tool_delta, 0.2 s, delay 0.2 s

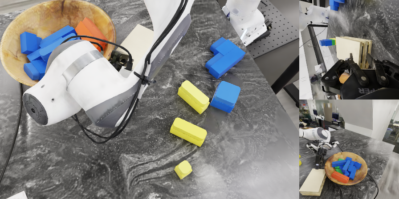R -66 623 425, 43 59 68, -31 81 -50, 46. Camera 685, 0 89 45, 100 0 0

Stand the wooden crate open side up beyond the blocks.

R510461512511489493489
